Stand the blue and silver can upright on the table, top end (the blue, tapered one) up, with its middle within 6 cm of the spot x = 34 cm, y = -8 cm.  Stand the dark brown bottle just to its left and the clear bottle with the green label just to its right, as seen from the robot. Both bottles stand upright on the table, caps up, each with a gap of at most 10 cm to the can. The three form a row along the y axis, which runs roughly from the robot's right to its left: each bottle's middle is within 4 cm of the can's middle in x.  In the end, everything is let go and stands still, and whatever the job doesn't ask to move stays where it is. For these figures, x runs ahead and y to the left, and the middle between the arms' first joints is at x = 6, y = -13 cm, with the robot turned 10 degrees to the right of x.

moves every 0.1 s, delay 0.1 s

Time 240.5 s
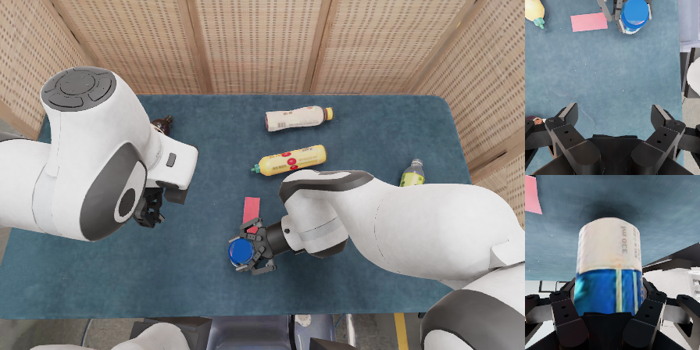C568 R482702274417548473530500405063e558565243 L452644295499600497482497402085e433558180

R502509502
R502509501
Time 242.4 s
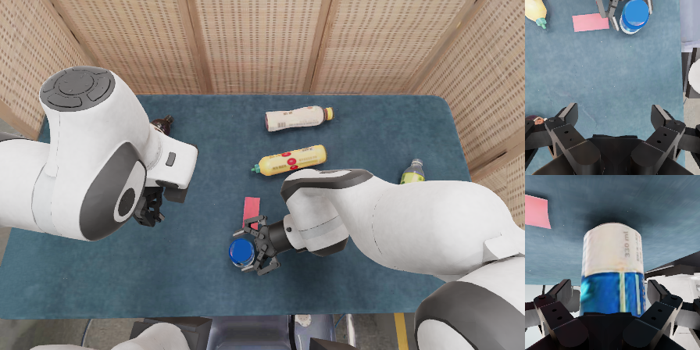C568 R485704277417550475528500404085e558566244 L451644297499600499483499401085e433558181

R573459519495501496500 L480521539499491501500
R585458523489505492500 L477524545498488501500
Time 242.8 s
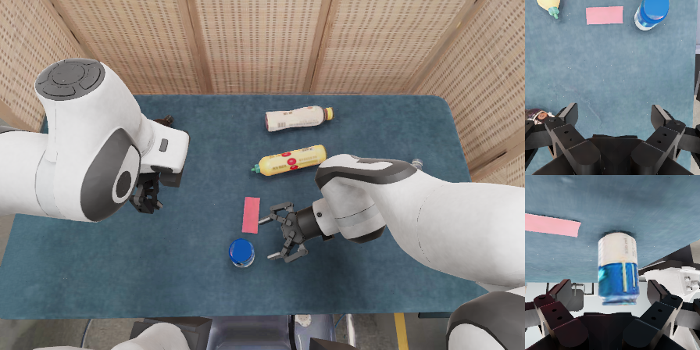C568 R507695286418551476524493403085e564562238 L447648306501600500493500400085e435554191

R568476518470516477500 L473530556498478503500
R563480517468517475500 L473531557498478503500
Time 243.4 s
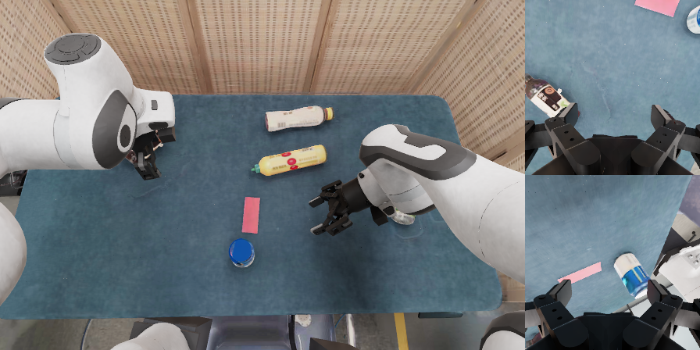C568 R536689299432568473484450415085e568559233 L436659327501600500525500403085e437550216

R570487521470526473500 L473533555499477502500
R570490522470527472500 L474534555499478502500
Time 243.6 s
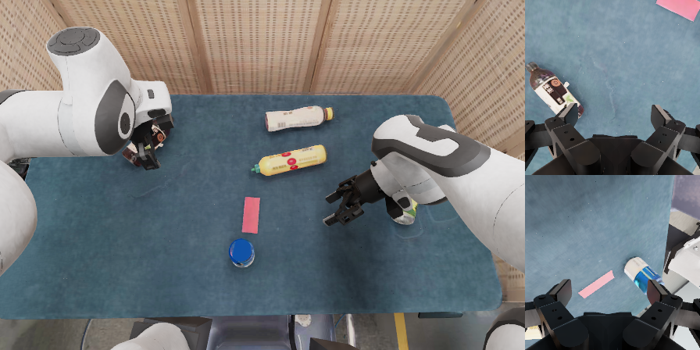C568 R545687303437573472466442425085e569559233 L433663333501600500536500407085e437551225

R570494523471528472500 L474535554499478501500
R571497524472529471500 L474536554499477501500
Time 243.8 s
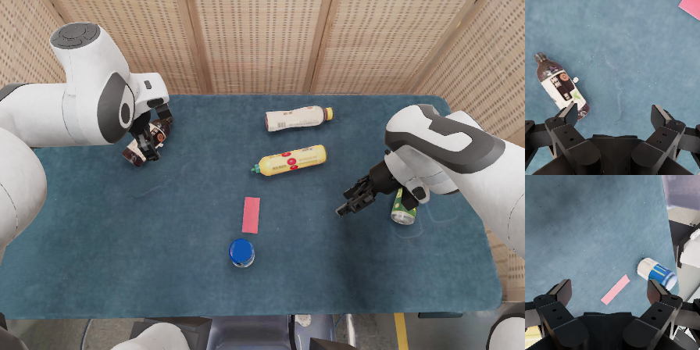C568 R555685307443577471448440439085e570560234 L429667340500600500546500411085e436552233

R571500526473530471500 L475538554499477501500
R572502527474531470500 L476539553499477500500
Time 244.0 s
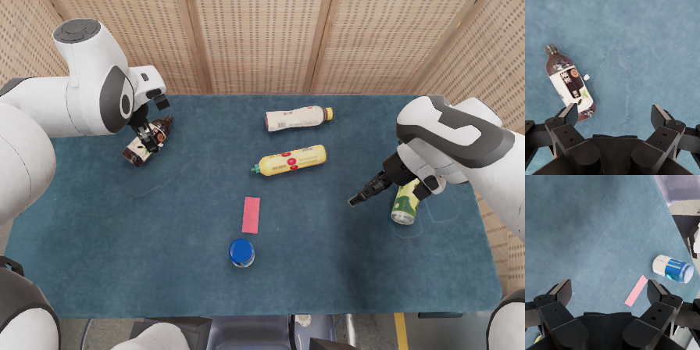C568 R565684311450581470432442456085e571561236 L426671346500600500555500417085e436555241

R572503528476532470500 L478541553500477500500
R572504529477533469500 L479542552500477499500
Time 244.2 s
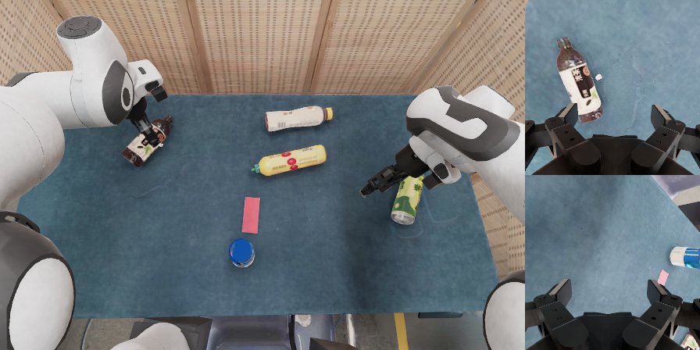C568 R576684315456584469418448474085e573564240 L422676353499600500564500423085e435558249

R572506529478534468500 L481543549500478499500
R573507529479534468500 L483544546500479498500
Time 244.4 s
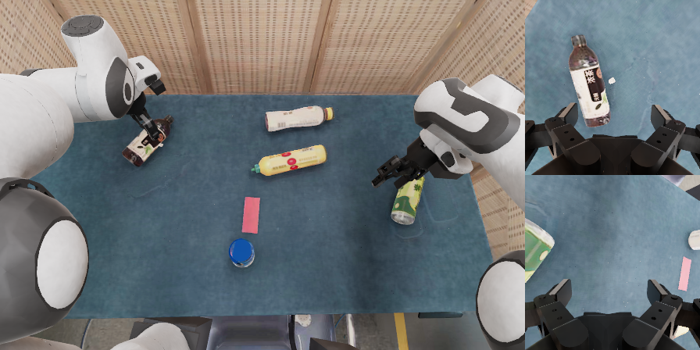C568 R585685320463587468409459494085e574567244 L419681359499600499572501430085e434561256

R574512529482533468500 L486543539501483498500
R576516530483533469500 L488541534501487499500
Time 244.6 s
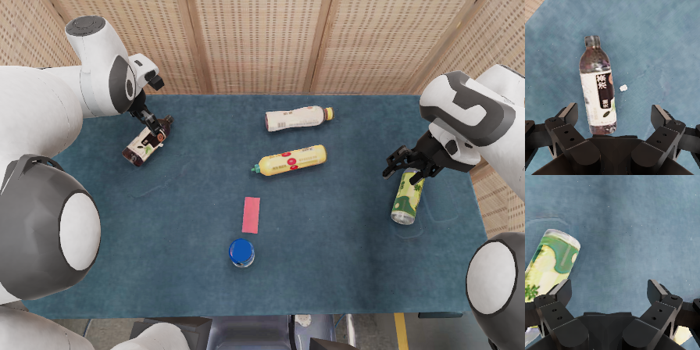C568 R595686325470590467404473513085e575571248 L417687364499600499577500437085e434565262

R568523526487526475500 L491537525501491499500
R560529522489520480500 L494532519500493499500
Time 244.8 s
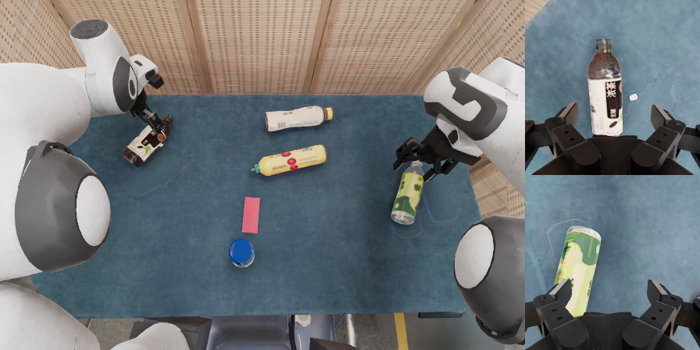C568 R605689329477591466405486529085e576576253 L415692367499600500580501440085e433569266

R543528514492512487500 L496524514500495498500
R530523508493507490500 L497518511501496498500
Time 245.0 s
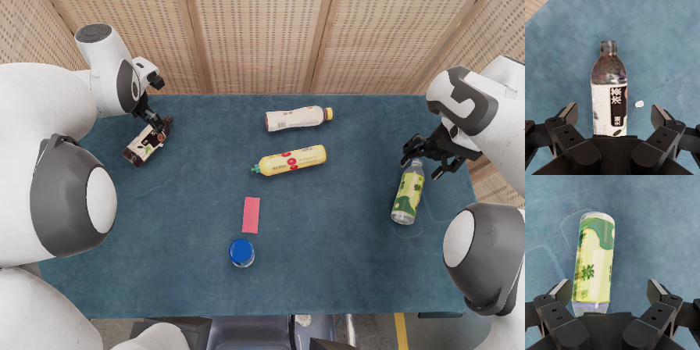C568 R611694333480592465407493536085e577581258 L415695368499600499581500441085e433571269

R519512503495504493500 L498512510501497499500
R513501500496503495500 L498509508501497499500
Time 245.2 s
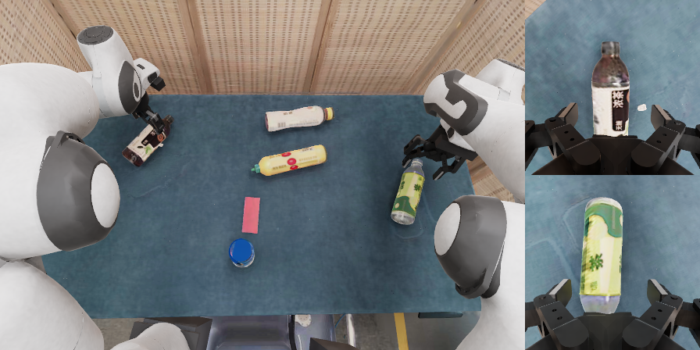C568 R613699334481591464407495537085e578585261 L414697369499600499581500442085e433572270

R511494498497503495500 L499507507501497499500
R511491497497503495500 L499507507501497499500
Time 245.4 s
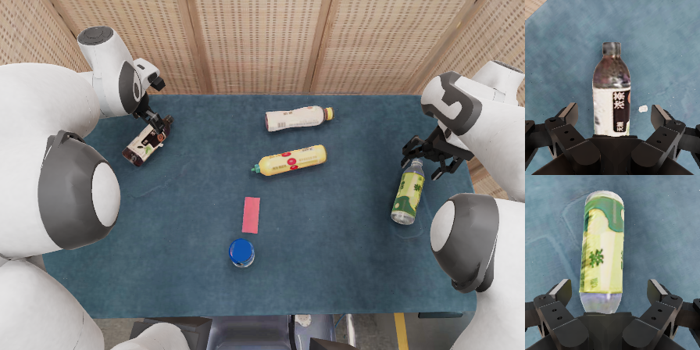C568 R613700334481591464407495537085e578586262 L414697369499600499581500442085e433572270

R510491495497503496500 L499507506501497499500
R510492494497502496500 L499508506501497499500
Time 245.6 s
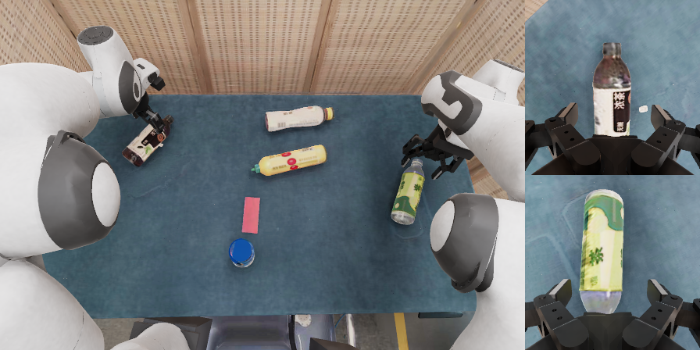C568 R614699335482592464407497538085e578586262 L414697369499600500582501442085e433572270

R508493495497502497500 L499507505
R506495496 L499506504
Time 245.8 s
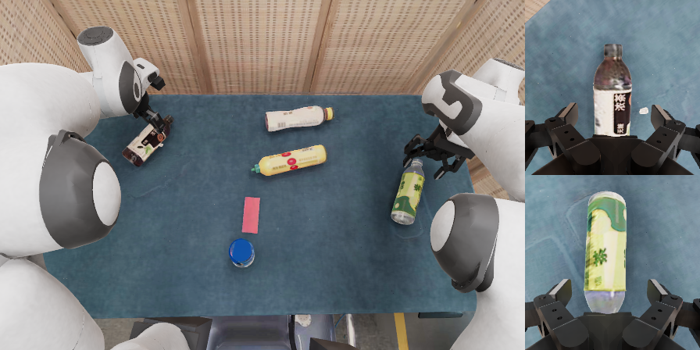C568 R615698334484591463408499538085e578586262 L414698370499600500582500443085e433573271

R502497497 L499504503
R500498499
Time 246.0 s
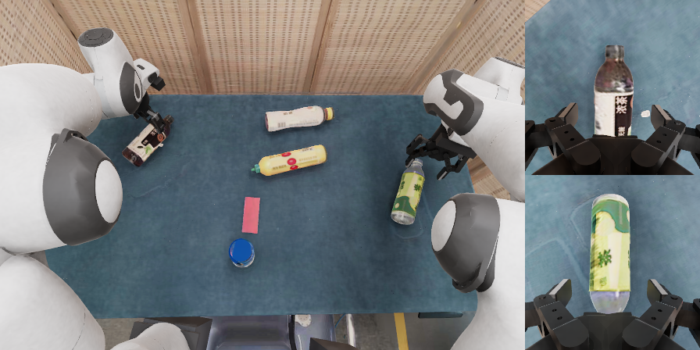C568 R616697334484591462408500539085e579586261 L414699371500600500583500444085e433573272

hold
R497500500 L500497499
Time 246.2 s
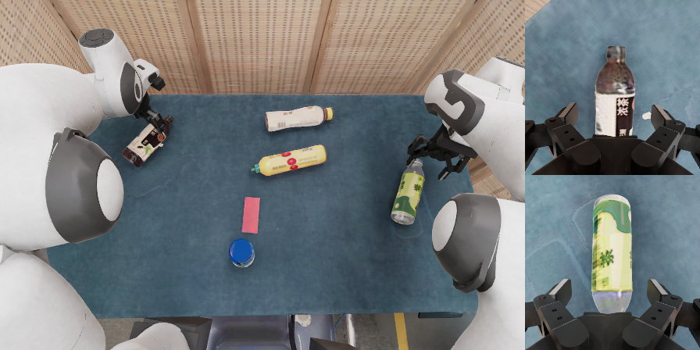C568 R616697333484591462408501539085e579586261 L414699371500600500583500444085e433574272

R497500500 L500498499
R498499500 L500498498
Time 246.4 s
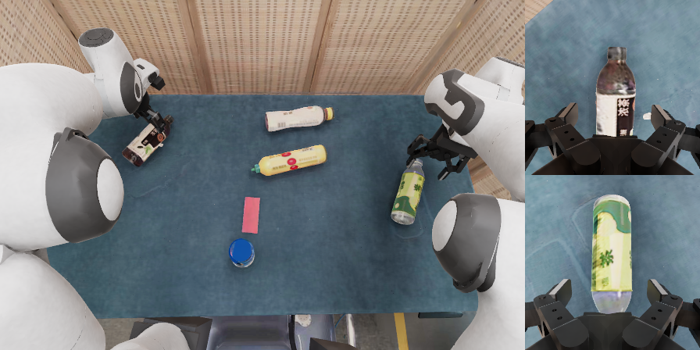C568 R616697333484591462408501539085e579586261 L414699371500600500583500444085e433574272

L501498498
L501498498
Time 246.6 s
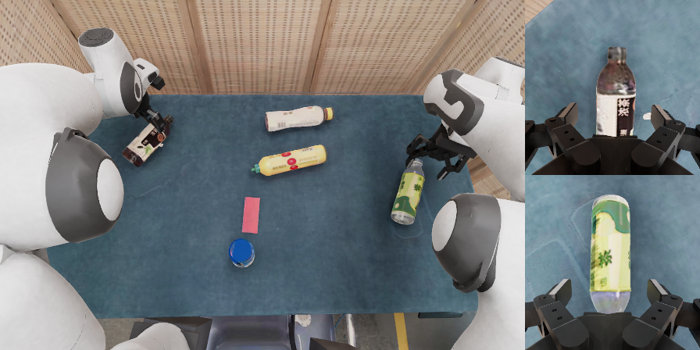C568 R616698334484591462408500539085e579586261 L414699371500600500583500444085e433574272

L501498498
L501498498
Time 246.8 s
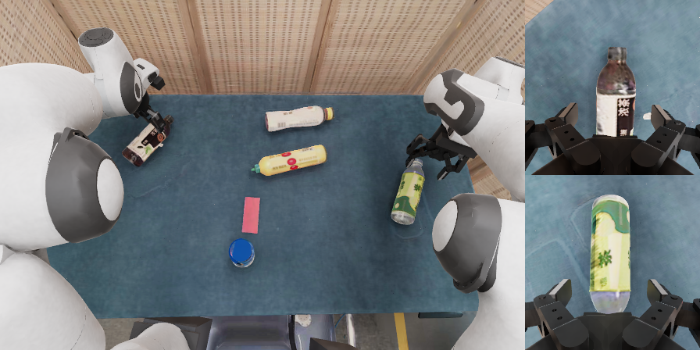C568 R616697334484591462408500539085e579586261 L414699371500600500583500444085e433574272

L501498498
L501498498
L501498498
L501498498
R498506496 L501505499
R497512494 L502511500
R496530491 L502528500
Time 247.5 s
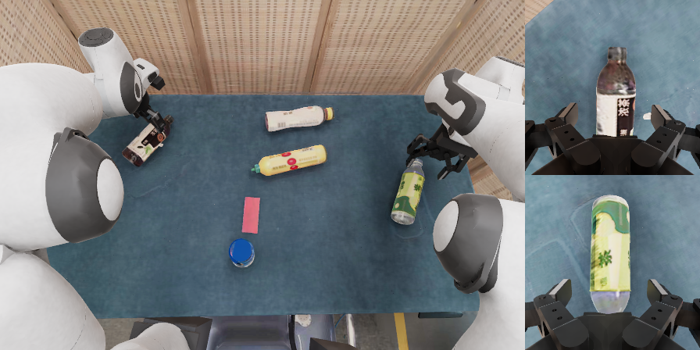C568 R616697333484591462408500539085e579586261 L414699371500600500583500444085e433574272

R496546491 L502546501
R496553491 L502555502
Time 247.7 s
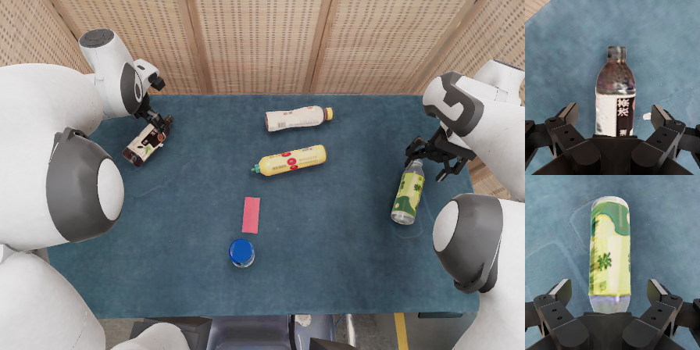C568 R615701332484591461408500539085e579586262 L414701371500600500583500444085e433575274

R497555493 L502558503
R498543495 L502546504
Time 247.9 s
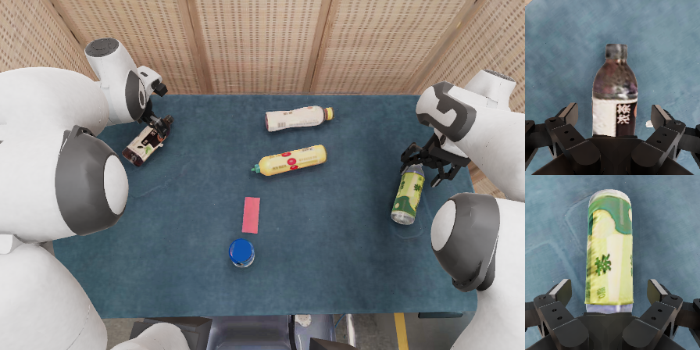C568 R614708330484591461408501539085e579588263 L414709370500600500583500445085e433578276

R500531498 L502531505
R501518502 L502517507
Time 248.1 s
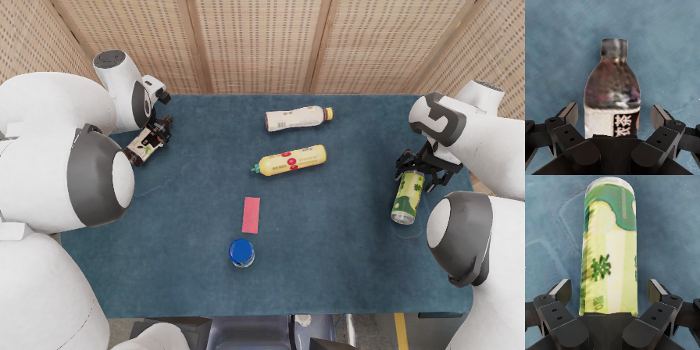C568 R613713328484590460408501539085e579590264 L414715369499600499583500445085e433580278

R502510504 L501508509
R502507504503501500500 L501505509
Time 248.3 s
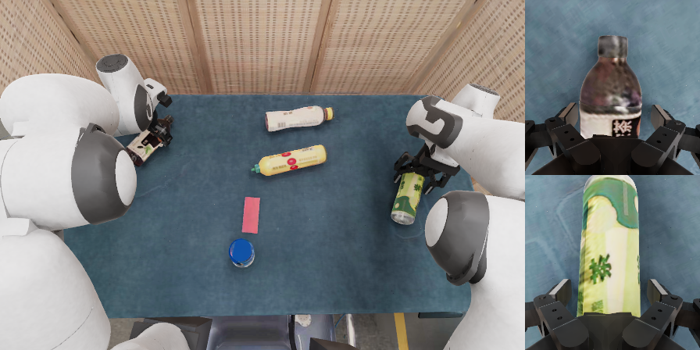C568 R613714328484590460408501539085e579590264 L414716369499600499583500445085e433581279

R501506504 L501505508
R501506504 L501506507
